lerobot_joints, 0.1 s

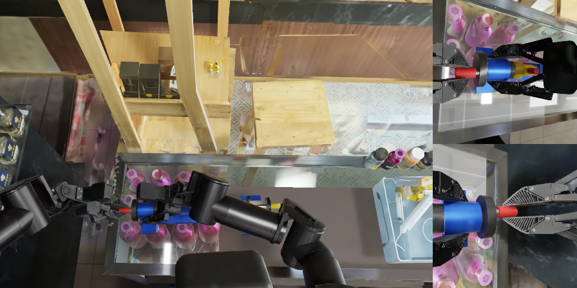R joints -47 -5 74 -87 -15 54 34, 342 218 73, -4 59 -81, 100 2 -3, 49. L joints 67 98 34 -107 32 1 -42, 332 295 117, 3 -52 -85, -100 -5 -1, 17. Camera 52 12 1342, 39 -1 -92, 2 -100 2
{"right_j1.pos": -46.6, "right_j2.pos": -5.1, "right_j3.pos": 73.6, "right_j4.pos": -87.3, "right_j5.pos": -15.2, "right_j6.pos": 53.8, "right_j7.pos": 34.5, "right_grip.pos": 47, "left_j1.pos": 67.4, "left_j2.pos": 98.5, "left_j3.pos": 34.0, "left_j4.pos": -107.3, "left_j5.pos": 32.4, "left_j6.pos": 0.9, "left_j7.pos": -42.4, "left_grip.pos": 17}

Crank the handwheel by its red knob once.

{"right_j1.pos": -46.7, "right_j2.pos": -5.1, "right_j3.pos": 73.5, "right_j4.pos": -86.9, "right_j5.pos": -15.0, "right_j6.pos": 53.8, "right_j7.pos": 34.3, "right_grip.pos": 4, "left_j1.pos": 67.5, "left_j2.pos": 97.4, "left_j3.pos": 33.5, "left_j4.pos": -108.3, "left_j5.pos": 31.6, "left_j6.pos": 1.3, "left_j7.pos": -42.4, "left_grip.pos": 0}
